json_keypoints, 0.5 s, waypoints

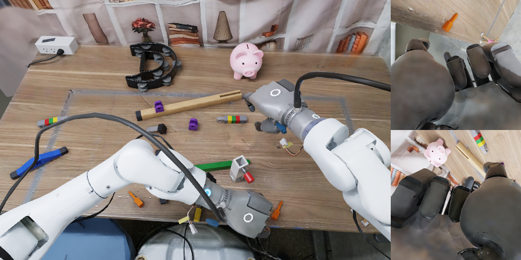R 501 -142 238, 35 -3 -94, -91 -26 -33, 27, tips -37 -146 233, -36 -182 233, -9 -140 134, 11 -142 126, 27 -153 114. L 283 -138 98, 34 -29 -89, -31 -93 19, 36, tips -41 147 228, -41 192 229, -13 148 138, 9 151 137, 24 157 119. Camera 111 -3 786, 53 2 -85, 3 -100 0
{"right": {"points": [459.2, -138.4, 350.7, 522.4, -136.1, 246.0, 479.7, -148.5, 230.6], "thumb": [-36.9, -146.4, 233.4], "index": [-35.9, -181.6, 233.3], "middle": [-8.6, -139.9, 134.0], "ring": [11.1, -142.1, 126.2], "little": [27.1, -152.7, 113.8]}, "left": {"points": [241.5, -103.2, 205.6, 273.8, -164.2, 103.6, 291.2, -112.4, 93.3], "thumb": [-41.3, 146.7, 228.2], "index": [-41.2, 191.8, 228.9], "middle": [-13.0, 148.4, 138.3], "ring": [9.0, 150.8, 137.3], "little": [24.0, 157.3, 119.4]}}

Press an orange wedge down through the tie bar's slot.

{"right": {"points": [459.2, -138.4, 350.7, 523.6, -135.7, 246.5, 478.5, -148.8, 230.1], "thumb": [-36.5, -147.1, 233.2], "little": [27.1, -152.8, 113.8]}, "left": {"points": [247.7, -184.4, 155.4, 285.9, -238.1, 51.5, 313.2, -190.8, 51.4]}}
